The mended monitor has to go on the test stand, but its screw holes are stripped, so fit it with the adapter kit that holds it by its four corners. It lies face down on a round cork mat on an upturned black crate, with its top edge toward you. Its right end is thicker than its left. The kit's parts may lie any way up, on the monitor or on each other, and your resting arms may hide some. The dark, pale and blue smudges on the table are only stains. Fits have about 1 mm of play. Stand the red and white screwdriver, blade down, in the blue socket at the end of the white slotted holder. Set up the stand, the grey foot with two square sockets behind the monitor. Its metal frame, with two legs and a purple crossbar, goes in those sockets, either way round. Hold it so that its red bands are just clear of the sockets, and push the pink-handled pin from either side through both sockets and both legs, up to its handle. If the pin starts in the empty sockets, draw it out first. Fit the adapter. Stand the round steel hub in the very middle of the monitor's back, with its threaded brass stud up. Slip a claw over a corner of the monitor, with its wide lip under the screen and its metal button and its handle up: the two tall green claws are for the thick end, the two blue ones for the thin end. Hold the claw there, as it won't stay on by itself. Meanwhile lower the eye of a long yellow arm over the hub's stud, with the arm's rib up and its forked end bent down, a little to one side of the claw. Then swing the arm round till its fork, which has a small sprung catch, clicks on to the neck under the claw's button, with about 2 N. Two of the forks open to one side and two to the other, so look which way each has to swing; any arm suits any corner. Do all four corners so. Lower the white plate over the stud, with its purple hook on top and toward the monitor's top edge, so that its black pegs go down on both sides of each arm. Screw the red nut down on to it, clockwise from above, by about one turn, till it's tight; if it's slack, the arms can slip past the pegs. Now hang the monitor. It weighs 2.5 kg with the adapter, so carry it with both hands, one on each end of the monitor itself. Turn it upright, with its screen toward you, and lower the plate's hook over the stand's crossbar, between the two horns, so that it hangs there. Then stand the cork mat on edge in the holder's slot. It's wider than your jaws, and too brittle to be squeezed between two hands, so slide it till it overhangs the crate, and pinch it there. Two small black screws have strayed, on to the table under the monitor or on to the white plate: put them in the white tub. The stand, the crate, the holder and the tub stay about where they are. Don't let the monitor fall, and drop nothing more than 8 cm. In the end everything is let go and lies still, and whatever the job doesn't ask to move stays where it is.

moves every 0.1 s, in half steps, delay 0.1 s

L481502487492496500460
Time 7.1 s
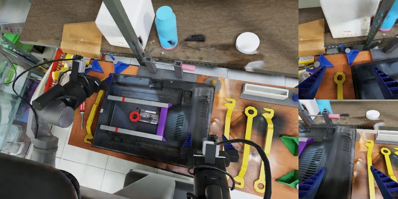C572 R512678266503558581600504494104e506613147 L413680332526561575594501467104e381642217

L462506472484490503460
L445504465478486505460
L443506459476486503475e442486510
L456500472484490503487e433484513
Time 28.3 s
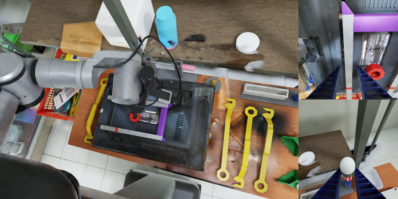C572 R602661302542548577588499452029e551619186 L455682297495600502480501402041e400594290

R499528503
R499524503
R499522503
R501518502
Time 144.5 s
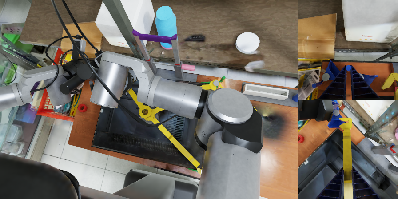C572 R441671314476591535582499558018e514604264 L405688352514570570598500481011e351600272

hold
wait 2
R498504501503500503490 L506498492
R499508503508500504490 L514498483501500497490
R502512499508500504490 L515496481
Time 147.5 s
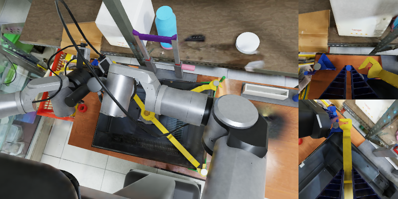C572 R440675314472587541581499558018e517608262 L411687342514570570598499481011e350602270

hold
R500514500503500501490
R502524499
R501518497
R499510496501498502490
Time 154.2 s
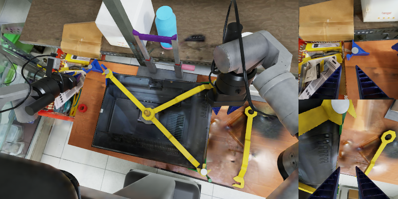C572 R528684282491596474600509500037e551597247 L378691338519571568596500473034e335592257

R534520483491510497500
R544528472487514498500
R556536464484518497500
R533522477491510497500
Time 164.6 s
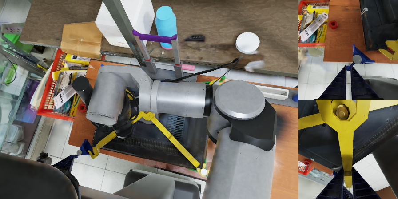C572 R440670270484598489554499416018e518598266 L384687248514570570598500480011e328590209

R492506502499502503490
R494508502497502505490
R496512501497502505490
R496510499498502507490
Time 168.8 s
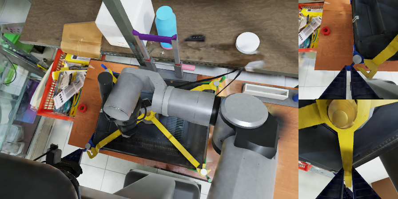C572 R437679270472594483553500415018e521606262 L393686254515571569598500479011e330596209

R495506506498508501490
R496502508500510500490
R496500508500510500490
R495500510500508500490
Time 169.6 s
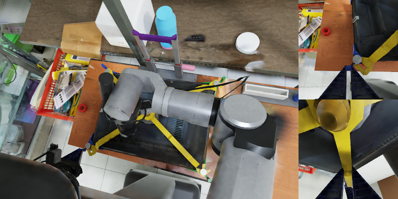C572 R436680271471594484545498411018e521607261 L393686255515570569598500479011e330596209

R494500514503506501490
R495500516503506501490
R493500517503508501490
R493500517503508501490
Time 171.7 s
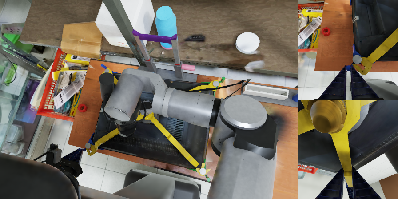C572 R436680271470594484543499410018e521607261 L393686255515570569598500479011e330596209

R503500497500496500490
hold
R505500494499496498490
R506500492499494498490
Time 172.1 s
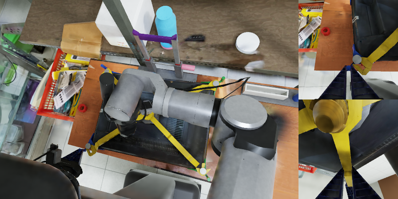C572 R436680271470594484544499410018e521607261 L394686254515571569598500479011e330596209

R504500492
R503500495
hold
hold
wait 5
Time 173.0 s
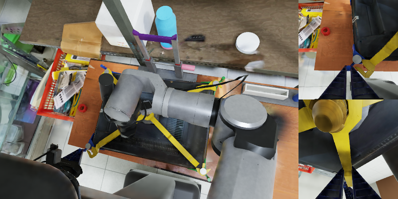C572 R437680270471594483547499411018e521607261 L394686254515571569598499479011e330596209

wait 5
R502500499499498503490
R504500499498498507490
R503500501500502506490
R501500504499504503490
R498500507501506502490
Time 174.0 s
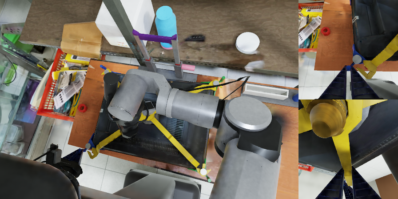C572 R437680269468593482547499412018e523607260 L394686254515571569598499479011e330596209

R497500509501508502490
R497500509500508500490
R495500512500508500490
R495500510500508500490
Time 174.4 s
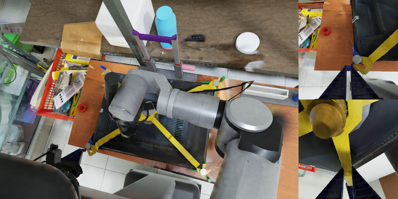C572 R436680270467593484542499409018e523608260 L394686254515571569598499479011e330596209

R497500509503506501490
R498500507503504501490
R498500507
R498500507500504500490
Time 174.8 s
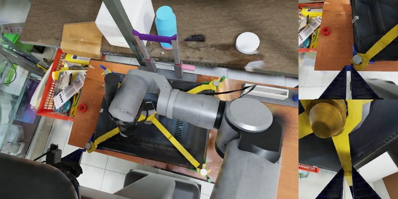C572 R436680271467593485538499408018e523608260 L394686254515571569598499479011e330596209

R499500509
R497500509501504502490
R497502509503504501490
R497502509503506501490
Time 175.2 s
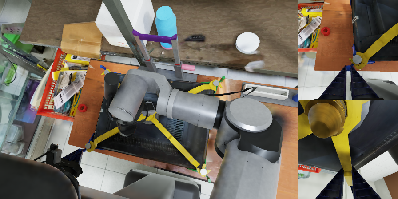C572 R436680272467593486536498407018e523608260 L394686254515571569598500479011e330596209

R499500509
R500500506
R500500506
R499500504
R499500504
R500500506
R499500504
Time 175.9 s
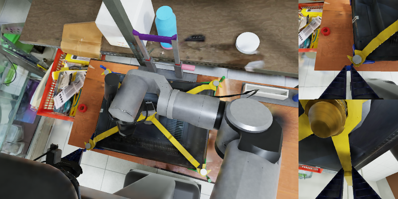C572 R435680273466593487534499406018e523608260 L394686254515571569598500479011e330596209

R499502504
hold
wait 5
R501500504500502500521 L500500500500500500525
R501500504500502500521 L500500500500500500525
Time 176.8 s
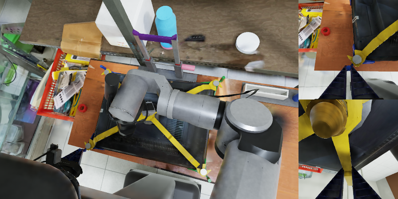C572 R435680273466593487534499406020e523608259 L394686254515570569598500479013e330596209

R501500502500500500516 L500500500498500501518
hold
hold
hold
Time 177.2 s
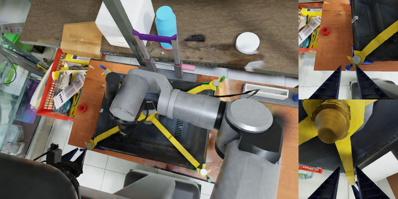C572 R435681273466593487533499406037e524608259 L394686254515571569598499479034e329596209

hold
R509472501 L493480479
R519446507 L487458458
R539448505502504499500 L465482467498492507500
R556462493500506500500 L444514494500484513500
R554472485498504501500 L444522507502484512500
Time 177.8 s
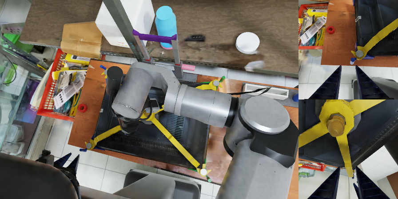C572 R441672274466593488532499405037e529604259 L389682250510571570598503482034e329592207

R553484483498506501500 L445528513500484513500
R560492477498508501500 L444534522500482515500
R564494476498510501500e559502452 L444536530502482514500
R541496483498506501500e535506466 L464524518500490508500
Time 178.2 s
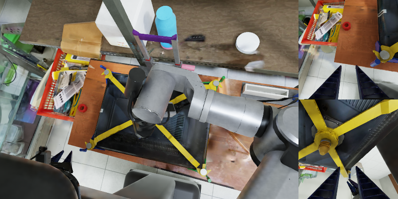C572 R454669270465593488527498404037e541601253 L377688253495571570599512495034e330595207

R541498485497506499500 L465524521499490509500
R555496481499506498500 L452534528495484512500
R566496477500508500500 L447534538496484514500
R541496483 L466522525499490509500
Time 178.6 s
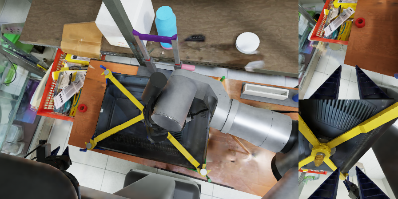C572 R464668267465593489522497402037e550600245 L367694258482572567598520505034e331599208

R544500486497506499500 L473520529492492507500e504514511
R558500484497508499500 L469526535483488507500
R571502480499508496500 L470522553485486505500
R540500486 L485512534490492503500
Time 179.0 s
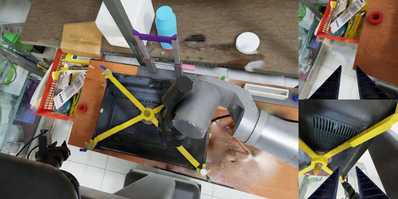C572 R476668263465593490517496402037e558596236 L360700264472576559596526511034e331602212

R540502488499504498500e520494464 L493504531490496501500
R558504486499506496500e527484452 L494510527479496498500
R572508484498510494500 L498504547479496498500
R541504489499506498500 L501500531489498499500
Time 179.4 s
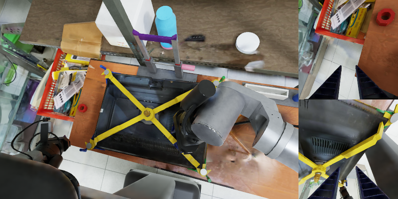C572 R487668261467594491513495401037e564592228 L358702270470583546595528511034e331604220

R541506489499504496500 L501500531489498499500
R557508488500504494500 L498508526479496498500
R571510486500506492500 L500502546479496498500
R541506491499504496500 L499500530487498500500
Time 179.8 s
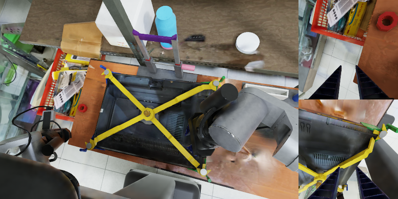C572 R498670258470595492509494401037e567587221 L359703275470589534595528509034e331604229

R542508493499506496500 L506496534491500497500
R560512492500506494500 L512502532479502492500
R574514488500508492500 L514496550481502491500
R544508493501504496500 L506496534491500497500
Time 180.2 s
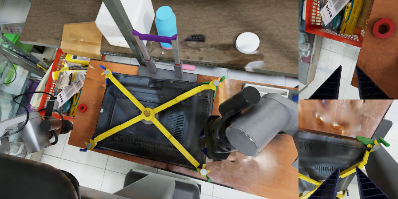C572 R509672257473596493506494400037e570581215 L361704281474594522597525505034e332604238

R544510493500504494500 L516496531491504492500
R560512490500506492500 L531496532483508486500
R574514488500508492500 L531488553485510486500
R544508493499504496500 L519494534493506492500
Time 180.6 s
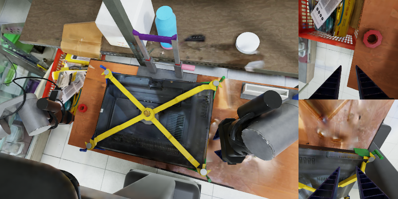C572 R520674255478597494502494400037e571576210 L365703288482598512598519498034e334604245

R544508493498504494500e501494483 L522494529495504491500e510510513
R560510490500506494500 L536492529487510485500e515512521
R576514487500508492500 L541486544488510483500
R546508492500504494500 L522492529495504491500
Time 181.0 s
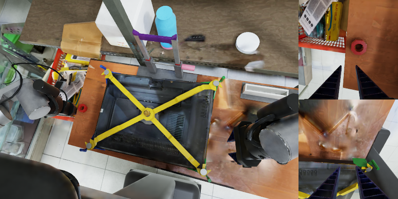C572 R531676253481598495499494400037e571573206 L372701294491599506599509490034e337605250

R544508493500504494500 L515496521496504493500
R559512488500506494500 L520496517493506490500
R575516485500508492500 L524492524495506489500
R545510488498504494500 L515496514496504495500
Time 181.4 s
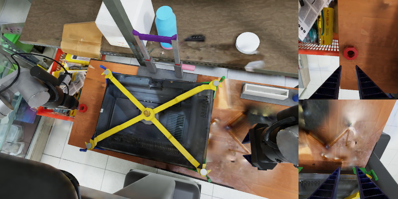C572 R542678252485599496495495400037e571569204 L376699299498600502599502486034e339606254

R545508490498504494500 L504498507
R561512487500506492500
R575514485499508490500
R543510489499504496500
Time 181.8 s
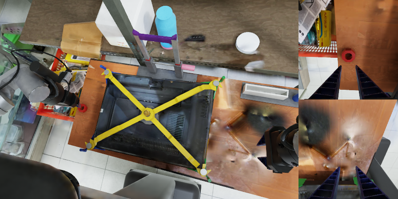C572 R553680250490599496492495400037e571567203 L377699301500600501599500485034e340606255

R545510490498504494500
R561512487500506492500
R573514486500506492500
R546508488498504494500
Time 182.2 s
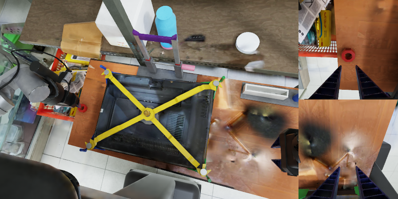C572 R564682248494600497489496401037e571567202 L377699300500600501599500485034e340606255

R545510490500506494500
R559514488500506494500
R572516484500506492500
R545508488498504494500
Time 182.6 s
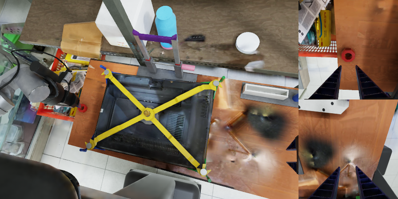C572 R576684247499600497485497401037e571568202 L377699300500600501599500485034e340606255

R545508488498504494500
R560512490500504494500
R573514486500508492500
R543510489498506494500
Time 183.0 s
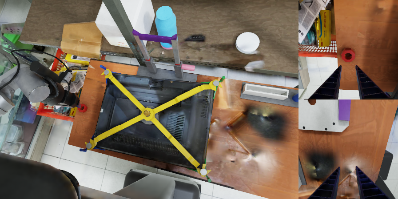C572 R587686245503600497482498402037e571571201 L377699300500600501599500485034e340606255

R543510489498504494500e500522494
R559512488500504492500e500530494
R573512486501508491500
R546508492501504496500
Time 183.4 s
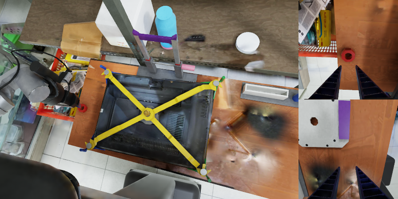C572 R598688243508600497479498402037e571575201 L377699300500600501599500485034e340606255

R543508491500504494500
R551508495500504494500
R552508492500504494500
R542506495500504494500
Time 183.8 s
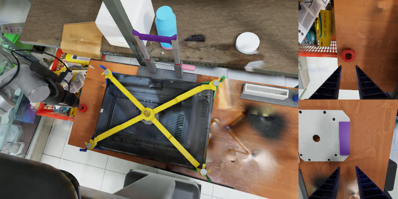C572 R608690241512599496477499403037e571580202 L377699300500600501599500485034e340606255

R529502497
R522502497501502497500
R522504497
R520504498499502498500
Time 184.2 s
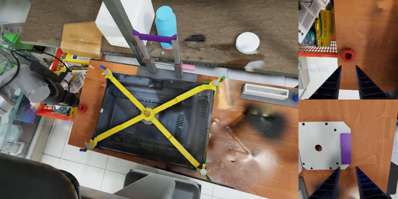C572 R614691240515599496475500403037e570583203 L377699300500600501599500485034e340606255

R515502500
R514500498499502498500
R514502498
R512502498
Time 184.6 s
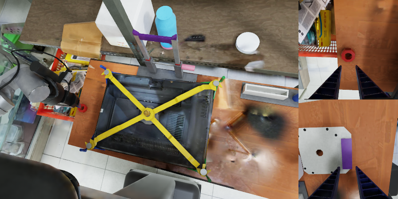C572 R617692240515599496474500403037e570585204 L377699300500600501599500485034e340606255

R512502498501502497500
R510500497
R505500496
hold
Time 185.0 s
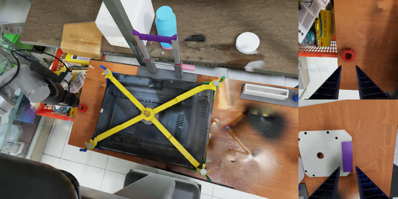C572 R619692239516599496473501404037e570586205 L377699300500600501599500485034e340606255

hold
hold
hold
R502516499500500500516 L500518500500500500528
R506532500500500500516 L500534500500498500528
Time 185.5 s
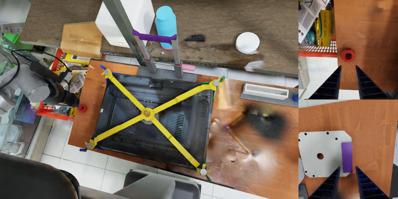C572 R619693239517599496473501404041e570587205 L377699300500600501599500485040e340606255

R506534500499500498509 L500536500500498500516
R508528498 L498530501
R506524498 L498526501
R506514498 L498516501
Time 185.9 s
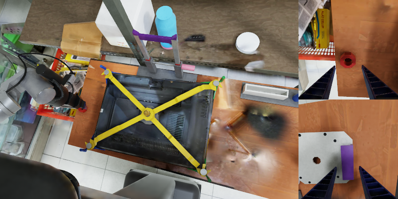C572 R620699239517598496473501404053e568593208 L377706300500600500599500485061e342610255

R506510498 L499512503
R504512499 L501512502
R502512499 L500512500
R504510499 L499512503
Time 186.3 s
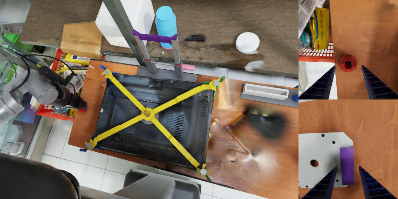C572 R620702239517598496473501404053e567596210 L377709300500600500599500485061e344611255

R504510499 L499512503
R504512499 L501512502
R502508499 L501508502
hold
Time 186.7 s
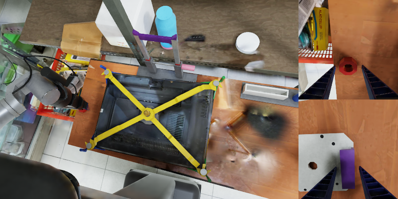C572 R621704239517598497473501404053e566598212 L377711300500600500599500486061e344613255

hold
hold
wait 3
R500500500498500501460 L500500500500498500460
R500500500498500501460 L500500500500498500460
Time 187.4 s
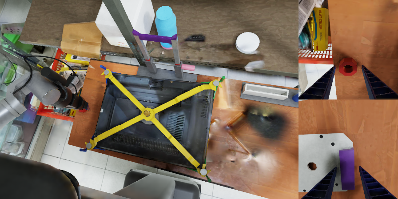C572 R621704239517598496473501404046e566598212 L377711301500600501599500486054e345613255

R500500500500500500461 L500500500500500500460
R502500499500500500473 L498500501500500500464
R501500497500500500473 L498500501500500500464
R500500500500500500473 L500500500500500500464
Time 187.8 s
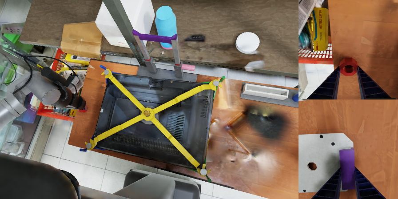C572 R621704239517598496473501404028e566598212 L377711301500600501599500486038e345613255

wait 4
R500470500
R500442500
R474444498497498503490
R441464498494498506490
